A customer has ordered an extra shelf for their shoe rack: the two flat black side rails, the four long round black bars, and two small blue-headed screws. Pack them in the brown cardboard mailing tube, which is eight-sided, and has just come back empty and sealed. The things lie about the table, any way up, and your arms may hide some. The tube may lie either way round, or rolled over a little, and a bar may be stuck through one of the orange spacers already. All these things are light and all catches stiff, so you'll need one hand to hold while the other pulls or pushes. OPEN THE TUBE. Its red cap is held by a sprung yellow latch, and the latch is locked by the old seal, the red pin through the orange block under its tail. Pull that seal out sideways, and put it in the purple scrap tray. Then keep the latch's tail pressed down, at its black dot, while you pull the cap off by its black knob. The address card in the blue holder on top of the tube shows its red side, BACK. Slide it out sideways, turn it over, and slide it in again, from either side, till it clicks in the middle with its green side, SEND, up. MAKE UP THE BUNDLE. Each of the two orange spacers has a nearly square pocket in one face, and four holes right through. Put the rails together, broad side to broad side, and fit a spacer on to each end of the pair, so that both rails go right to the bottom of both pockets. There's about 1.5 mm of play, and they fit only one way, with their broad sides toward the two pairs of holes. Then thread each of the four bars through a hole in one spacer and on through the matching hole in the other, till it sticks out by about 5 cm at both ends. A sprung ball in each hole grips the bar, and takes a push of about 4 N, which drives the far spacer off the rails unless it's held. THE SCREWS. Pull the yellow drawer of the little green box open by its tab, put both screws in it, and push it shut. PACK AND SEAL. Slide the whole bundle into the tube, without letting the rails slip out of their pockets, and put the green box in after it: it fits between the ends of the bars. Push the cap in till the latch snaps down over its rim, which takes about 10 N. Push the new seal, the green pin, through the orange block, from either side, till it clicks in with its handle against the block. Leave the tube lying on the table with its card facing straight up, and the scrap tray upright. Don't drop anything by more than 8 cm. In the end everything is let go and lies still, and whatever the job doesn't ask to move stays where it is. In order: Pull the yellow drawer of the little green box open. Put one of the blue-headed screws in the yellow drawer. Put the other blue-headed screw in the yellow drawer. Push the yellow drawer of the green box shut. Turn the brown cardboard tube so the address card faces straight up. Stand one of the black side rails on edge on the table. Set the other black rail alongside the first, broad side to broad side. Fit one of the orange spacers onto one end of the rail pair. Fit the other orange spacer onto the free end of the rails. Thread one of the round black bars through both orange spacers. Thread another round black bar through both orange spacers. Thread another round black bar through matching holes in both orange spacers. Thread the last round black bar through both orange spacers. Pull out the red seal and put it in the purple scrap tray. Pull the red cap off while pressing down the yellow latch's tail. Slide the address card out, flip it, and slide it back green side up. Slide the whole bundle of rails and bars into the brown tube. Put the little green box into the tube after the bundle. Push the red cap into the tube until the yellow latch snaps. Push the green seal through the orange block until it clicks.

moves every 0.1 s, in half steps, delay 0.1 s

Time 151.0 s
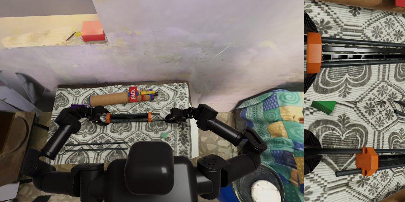C569 R524778322438578497495500600012e618703264 L423778323552585502505500400068e372701241

L510500501
L510500501
L510500501
L510498501
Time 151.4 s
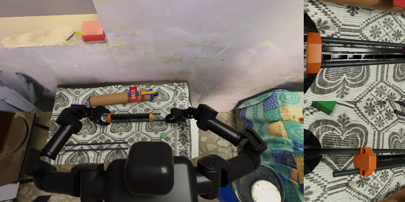C569 R524778322438578497495500600012e618703264 L425778323552585502505500400068e372701241

L508498501
L508500501
L506500501
hold
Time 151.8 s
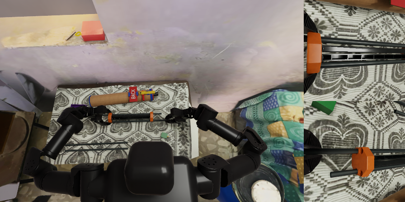C569 R524778322438578497495500600012e618703264 L426778324552585502505500400068e372702241

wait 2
R496500499
R490500501
R486500500
R482498500
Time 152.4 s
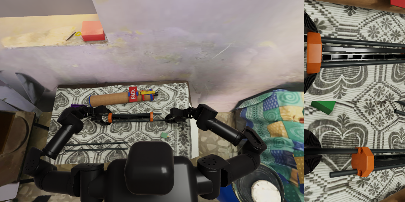C569 R523779322438578497496500600012e618703265 L426778324552585503505500400068e372702242

R482496500
R482496500
R482496500
R482496500
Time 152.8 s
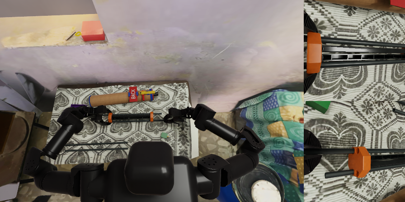C569 R521778322438579497496500600012e617704266 L426778324552585503505500400068e372702242

R482496500
R482496500
R482496500
R482496500
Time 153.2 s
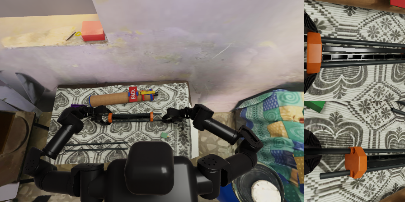C569 R518778321438579497496500600012e616706267 L426778324552585503505500400068e372702242

R480496499
R480496499
R482496500
R482496500
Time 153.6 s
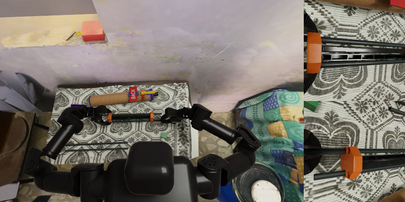C569 R516778321438579497496500600012e614707268 L427778324552585503505500400068e372702242

R482496500
R482496500
R482496500
R482496500
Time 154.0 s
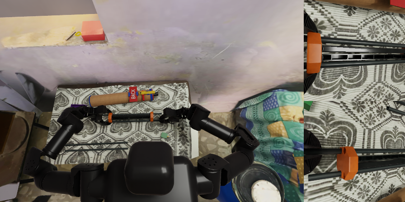C569 R513778321438579497496500600012e613708269 L427778324552585503505500400068e372702242

R482496500
R482496500
R482496500
R482496500
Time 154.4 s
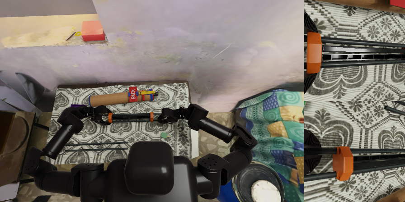C569 R511778321438579497496500600012e612709270 L427777324552585503505500400068e372702242

R488496500502500500514
R492496501502500500511
R496498499500500502509
hold
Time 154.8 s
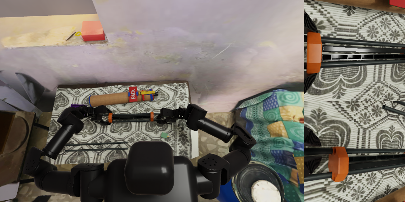C569 R509778321438578497496500600021e611710271 L427777324552585502504500400068e372702242

hold
hold
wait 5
R516484500
R532468500
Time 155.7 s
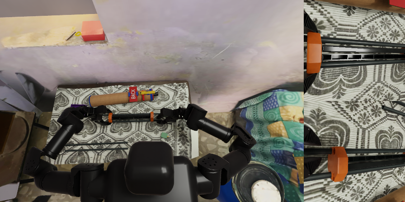C569 R509777321437578497496500600021e611709270 L427777324552585502504500400068e372702242

R506458485
R468454467
R430462450
R415474444502496500500
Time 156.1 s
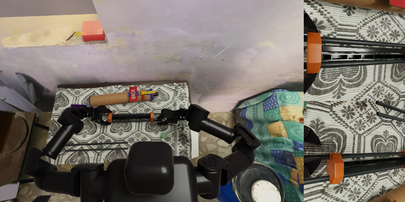C569 R508770317438578498497501600021e612708270 L427777324552585502504500400068e372702242

R406486437 L500504500
R406494437e430562523 L500508500500500498490
R406496435e419568519 L500512500501502496490
R406496433 L502512498
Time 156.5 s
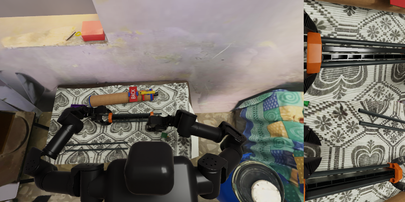C569 R490768305438579498496500600021e601718275 L427778324553585503504501400068e372702242

R408498435 L502508498
R406500431498498498500 L502504498
R414506436
R419512443
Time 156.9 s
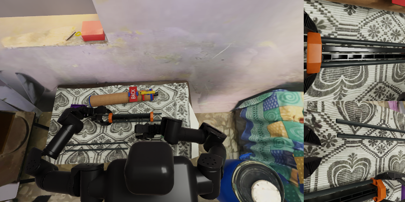C569 R469768292438579498496500600021e581730277 L427779324554584502504501400068e373703242

R441528456
R453530461
R469526474
R477516479e483502504
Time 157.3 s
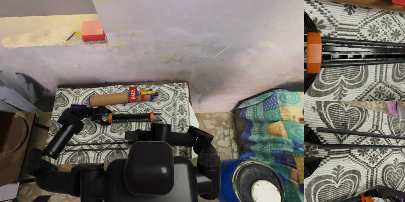C569 R459773284439579497495500600021e570735275 L427779324554584502504500400068e373703242

R489508490e495496507
hold
hold
hold
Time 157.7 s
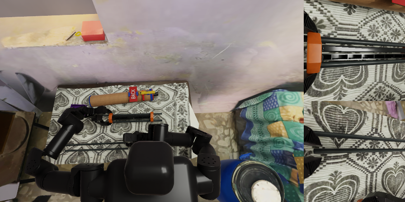C569 R458774283439579497495501600021e568736275 L427780324554584502504500400068e373703242

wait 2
R488514500
R478528499
R475536495
R475538495
R480530495
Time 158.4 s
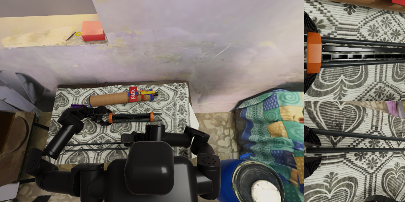C569 R452780283439579497495500600021e566736276 L427780324554584502504500400068e373703242

R486524496e492494511
R492512497500500500479e496494512
R498504502502500500479
R502504500500500498486
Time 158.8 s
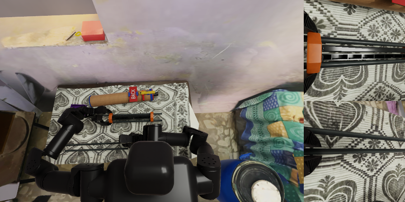C569 R450783282438579497495500600011e564735277 L427780324554584502504500400068e373703242

R504504501500500498490
R504504501500500498490
R504504501498500500490
R504504501
R504504501
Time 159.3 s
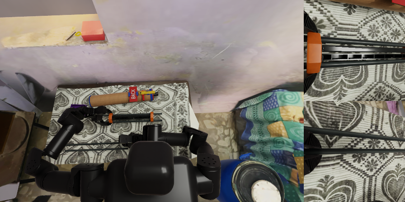C569 R450783283438579497495500600011e564735277 L427780324554584502504500400068e373703242

R504504501
R504504501
R504504501
R504502501
R504502501
R504502501
R504502501
R502502500
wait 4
R508476501
R516452500
R535442507
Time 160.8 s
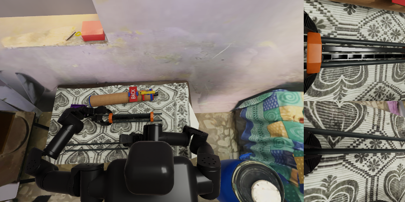C569 R452781282440580496495501600012e566735277 L427780324554584502504500400068e373703242

R554446515
R584468523
R596480525e614454507
R605488526e625440499
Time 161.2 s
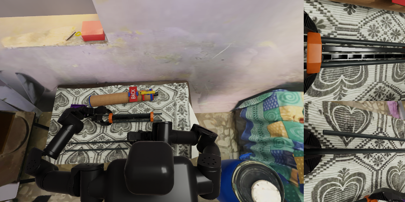C569 R470774285440579495495502600012e581729277 L427780324554584502504500400068e373703242

R603488530
R602488524
R604488524
R603490526
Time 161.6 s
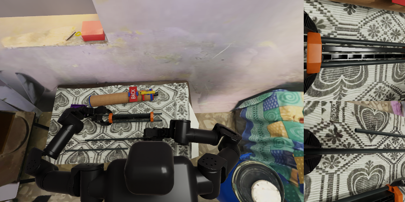C569 R492773291439579496495502600012e605715272 L427780324554584502504500400068e373703242

R605492526
R606492524
R606494522
R606496522
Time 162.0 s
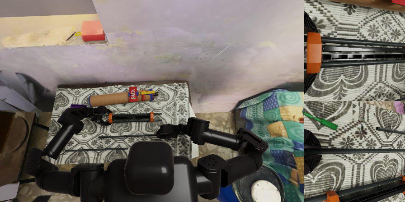C569 R515772296439579496495501600012e622697261 L427780324554584502504500400068e373703242

R606496524
R608498525
R608498525
R610498523
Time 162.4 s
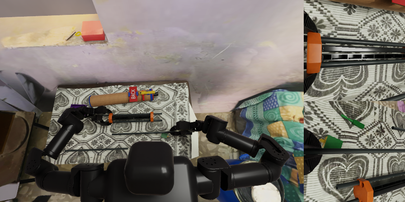C569 R534771300439579496495501600012e628683251 L427780324554584502504500400068e373703242

R608500523
R610502523
R610500523
R610500523
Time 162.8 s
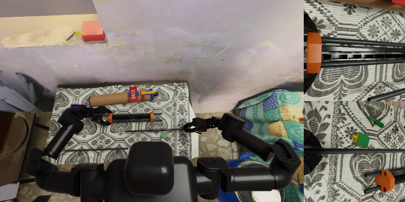C569 R560770306439579497495500600012e630673246 L427780324554584502504500400068e373703242

R610500521
R608500521
R608500523
R608502525
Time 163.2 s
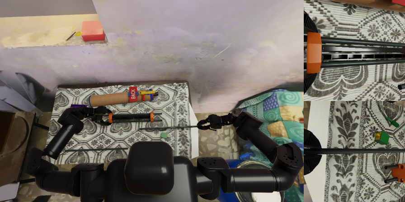C569 R583770310439579496495501600012e630673245 L427780324554584502504500400068e373703242

R606502524
R593502527
R580500533
R552500549
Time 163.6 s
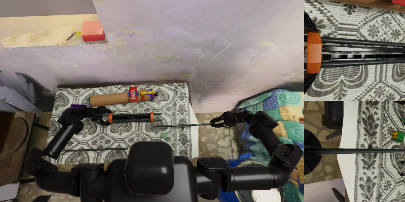C569 R603770314439579495495502600012e629679249 L427780324554584502504500400068e373703242

R534500563
R512500574
R503500579e467580550
R495500570504498503490e468570546
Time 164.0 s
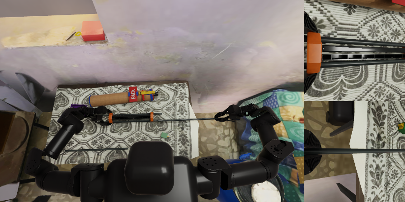C569 R609771325440580495495502600012e626688256 L427780324554584502504500400068e373703242

R492504557e468554546
R484508546
R474504541
R474506531
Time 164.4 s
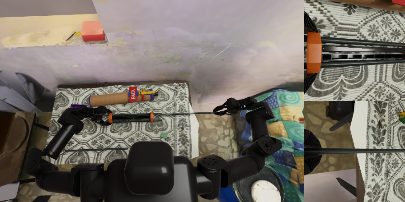C569 R607772336439579496495501600012e621698264 L427780324554584502504500400068e373703242

R476506525
R484504514
R489500507
R494500503
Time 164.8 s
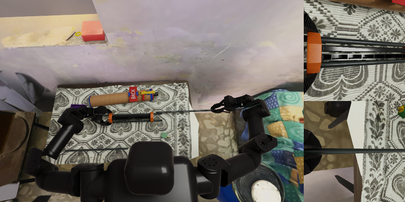C569 R605773339439579497495501600012e619699267 L427780324554584502504500400068e373703242

R492500503
R492500503
R492500501
R490500501
R492500501
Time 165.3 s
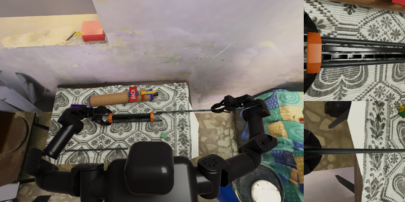C569 R605773339439579496495501600012e619699267 L427780324554584502504500400068e373703242

R492500501
R494502501
R494502501
R494500501
R492500501
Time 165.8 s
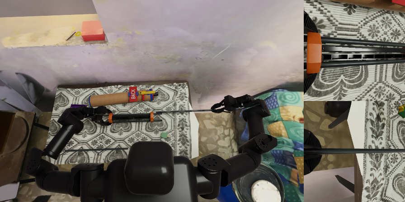C569 R605773339439579497496501600012e619699267 L427780324554584502504500400068e373703242

R492500501
R492500501
R492500501
R492500501
R492500501
R494500501
hold
